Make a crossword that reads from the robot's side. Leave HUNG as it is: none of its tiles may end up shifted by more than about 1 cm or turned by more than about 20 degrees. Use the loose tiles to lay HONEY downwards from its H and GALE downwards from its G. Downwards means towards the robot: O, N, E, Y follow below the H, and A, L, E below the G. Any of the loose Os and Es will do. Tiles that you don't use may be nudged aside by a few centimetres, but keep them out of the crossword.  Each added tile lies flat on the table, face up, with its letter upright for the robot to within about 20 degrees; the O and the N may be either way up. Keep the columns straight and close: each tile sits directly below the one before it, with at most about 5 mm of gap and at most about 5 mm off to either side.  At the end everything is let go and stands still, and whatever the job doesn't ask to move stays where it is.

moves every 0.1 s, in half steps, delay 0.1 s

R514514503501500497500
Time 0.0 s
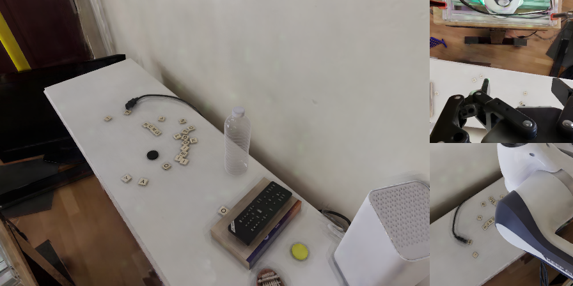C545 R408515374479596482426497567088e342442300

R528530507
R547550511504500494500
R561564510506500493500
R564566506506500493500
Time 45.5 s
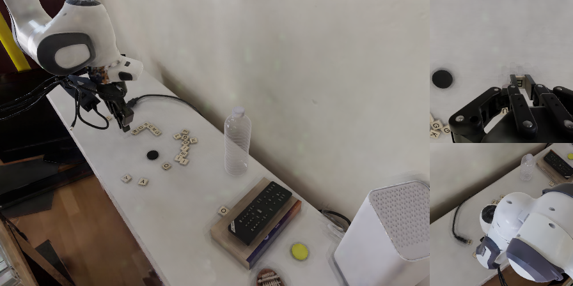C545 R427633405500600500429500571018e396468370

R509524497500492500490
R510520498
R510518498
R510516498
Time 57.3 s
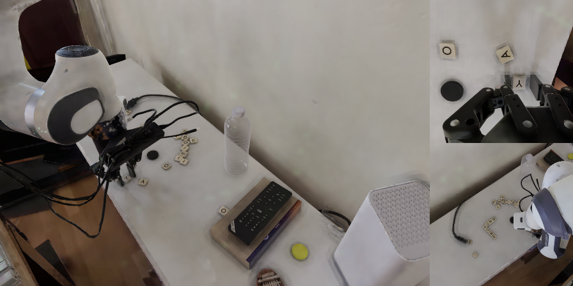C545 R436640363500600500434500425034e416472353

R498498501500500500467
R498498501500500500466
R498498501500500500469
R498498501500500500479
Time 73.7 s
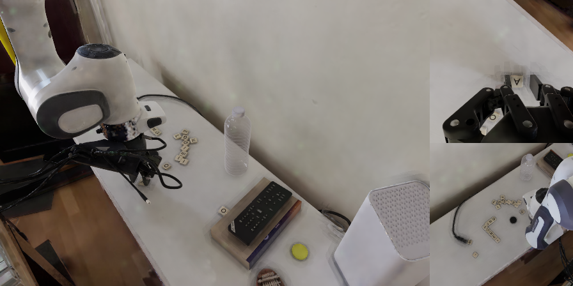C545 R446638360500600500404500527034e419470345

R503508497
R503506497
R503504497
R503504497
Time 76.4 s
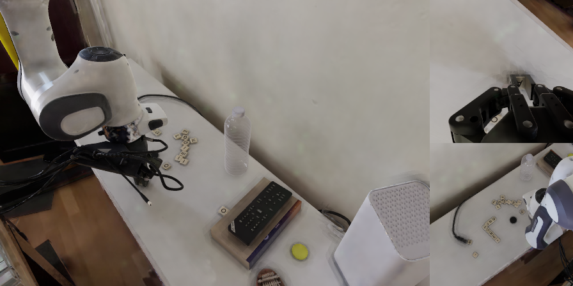C545 R447639360501600500404501527018e419471346

R493444515499510503490
R488442530499518503490
R483450557499522504490
R480458578499524504490
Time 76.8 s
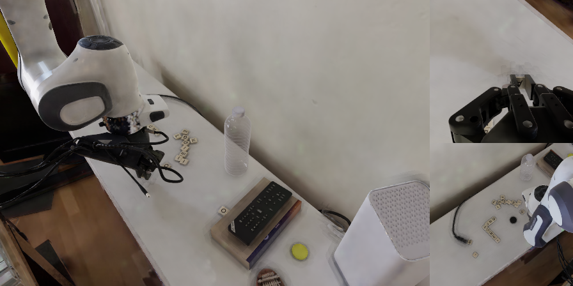C545 R449634364502600501406501533018e416467346

R480468580498522505490
R484478585497522503490
R489484587497522503490
R491488591497522503490
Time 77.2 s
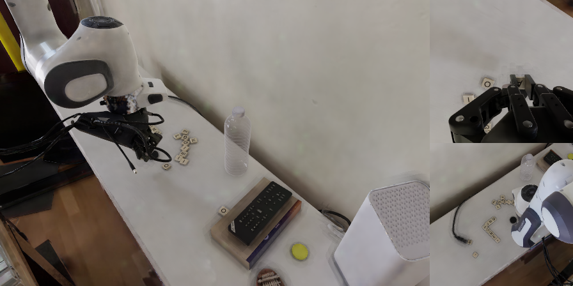C545 R447631377502600501409501542018e411465351

R492490567498518505490
R494496566498520505490
R496504563498522505490
R497508561498520505490
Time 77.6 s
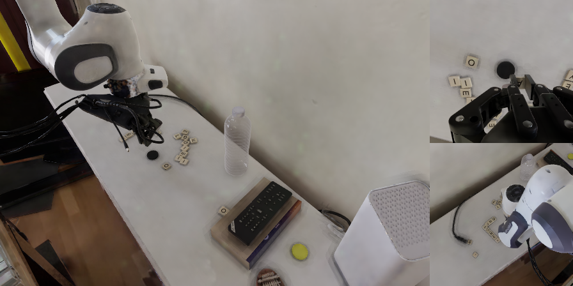C545 R446630389502600501414501551018e408466356

R493514558498522505490
R493518550496520506490
R495518540496520506490
R496516531497516503490
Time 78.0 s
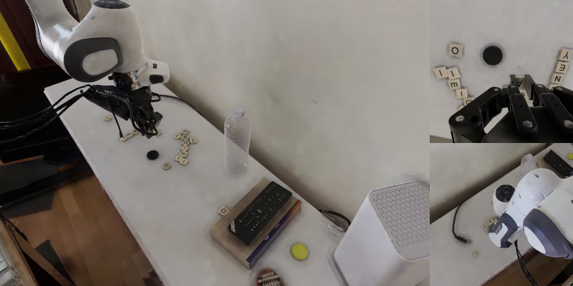C545 R445632397501600501419500558018e407468361

R499516522497516503490
R499516515497514503490
R500516511497514503490
R502516510495514504490
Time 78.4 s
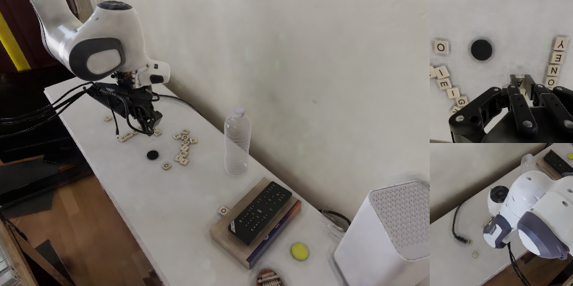C545 R445634401501600502423500563018e407470363

R502510506495510504490
R501510504497510503490
R499510503497510503490
R498508501497508503490
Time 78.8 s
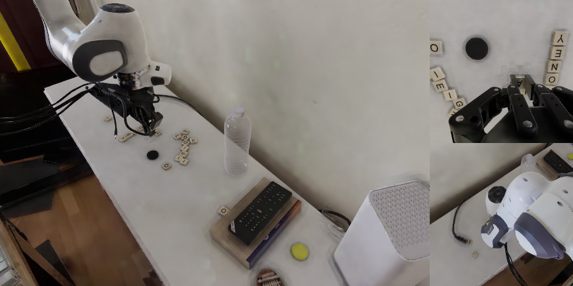C545 R446635402501600501426500567018e407472365

R498506501497506503490
hold
hold
hold
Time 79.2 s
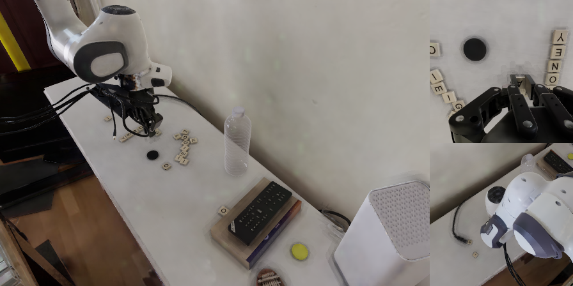C545 R445636402501600501426499568018e407473365

hold
hold
hold
hold
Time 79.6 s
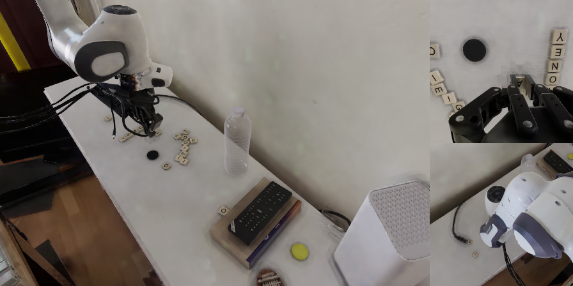C545 R445636402500600500427499569018e407473365

hold
hold
R499504498
R499510498
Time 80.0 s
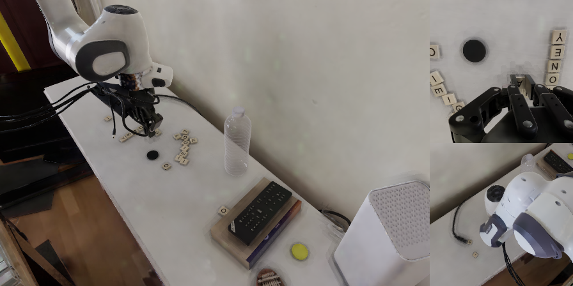C545 R445636402499600500427499569018e408473365

R499514498
R500516500
R503514501
R503512503
R503510503
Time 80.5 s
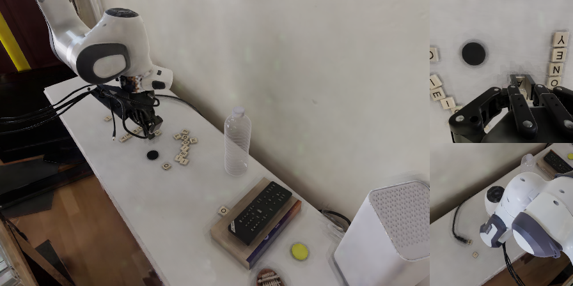C545 R445638402498600499427499569018e408474366

R503508503
R503506503
R503506503
R505504502
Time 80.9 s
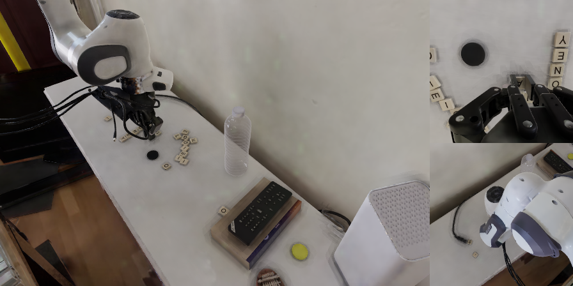C545 R445639402498600499427499569017e408475366

R503504501
R503504501
R503502501
hold
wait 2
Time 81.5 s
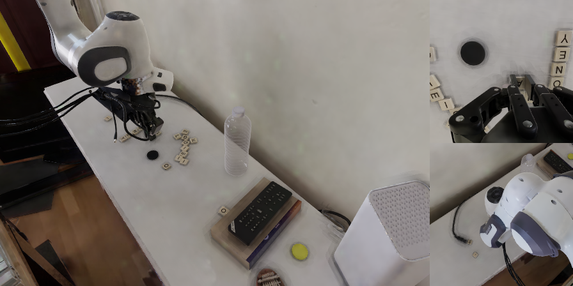C545 R445639402499600500427499569017e409475366

hold
hold
hold
R499498498500498500518
R499498498500498500518
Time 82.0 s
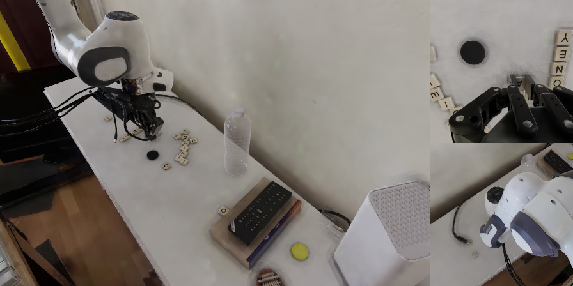C545 R445639402499600500427499569017e409475367

R499486498500500500518
R499476498500500500510
R499462498
R499448498500502500500
